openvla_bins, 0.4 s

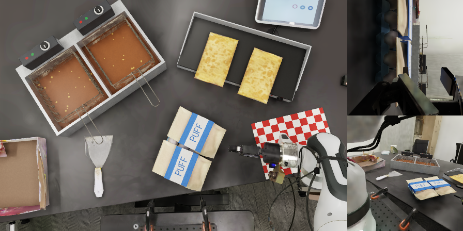R 212 122 941, -97 -9 21, -19 -18 -97, 50. Camera 1072, -5 -13 -99

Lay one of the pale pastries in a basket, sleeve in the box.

126 128 138 128 128 127 145
